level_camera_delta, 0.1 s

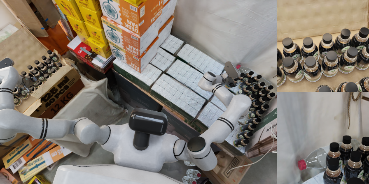R 596 958 480, 77 58 27, 34 0 -94, 41. L -577 841 402, -24 90 35, 77 -4 64, 44. Camera 1073, 0 92 39, 100 0 0

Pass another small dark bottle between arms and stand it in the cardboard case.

R474483505500485499459 L527485498500514500501
